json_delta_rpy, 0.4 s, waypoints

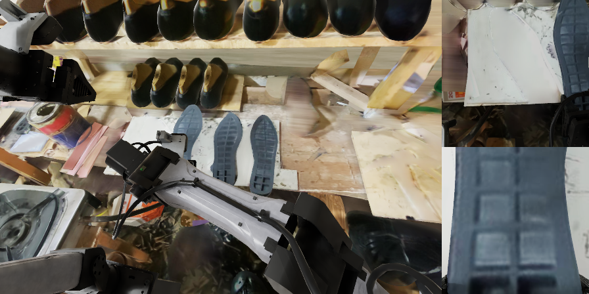R 279 223 48, 58 16 -80, 15 -98 -8, 60. L 268 357 316, 49 1 -87, 3 -100 1, 93. Camera 42 1 556, 53 21 -82, 21 -97 -11

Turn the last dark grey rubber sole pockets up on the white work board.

{"right": {"position": {"x": -1.9, "y": -13.4, "z": -45.2}, "rotation": {"roll": -5.8, "pitch": 0.8, "yaw": -0.8}, "grip": 0.21}, "left": {"grip": 1.00}}
